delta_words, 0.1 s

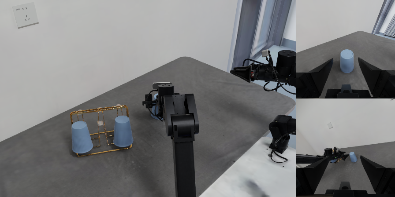R 336 544 1004, -92 10 38, 39 34 86, 90. L 50 718 1079, -9 35 93, 100 0 10, 75. Camera 859, 0 56 83, 100 1 0

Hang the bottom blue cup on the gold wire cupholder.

R right 0 open 1 L right 2 down 4 away 2 tipaway 0 close 1
